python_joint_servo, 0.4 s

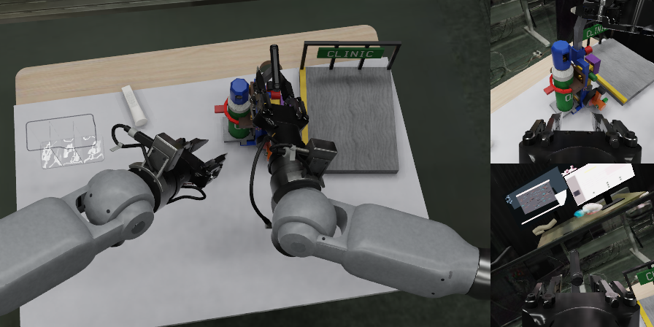R joints -14 52 -42 108 80 17 63, 642 -90 242, 97 2 -24, -8 -90 -43, 40. L joints -27 -44 78 -106 -94 24 -16, 552 21 157, 50 -50 -71, -71 -71 0, 41. Camera 107 29 1270, 35 -5 -94, -14 -99 0
right.servo_j([-0.243, 0.905, -0.726, 1.879, 1.389, 0.289, 1.095])
right.gripper.move(0.040)
left.servo_j([-0.466, -0.767, 1.363, -1.845, -1.647, 0.415, -0.285])
left.gripper.move(0.041)

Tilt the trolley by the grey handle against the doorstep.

right.servo_j([-0.236, 0.918, -0.724, 1.841, 1.397, 0.288, 1.069])
